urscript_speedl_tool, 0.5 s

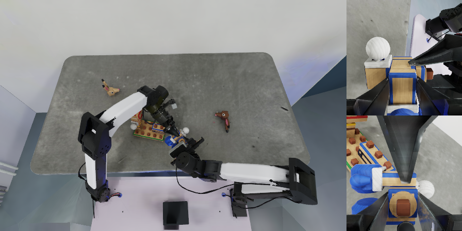R 38 781 300, -28 49 82, 77 -40 50, 31. L 19 773 330, 63 62 -46, 14 -68 -72, 31. Camera 918, 0 88 48, 100 0 0

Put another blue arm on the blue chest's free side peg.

speedl(in_tool([-0.030, -0.001, 0.002, 0.00, -0.06, -0.08]), a=5) # right
rq_move(255) # right
speedl(in_tool([0.007, -0.001, -0.019, 0.02, 0.03, 0.02]), a=5) # left
rq_move(255) # left
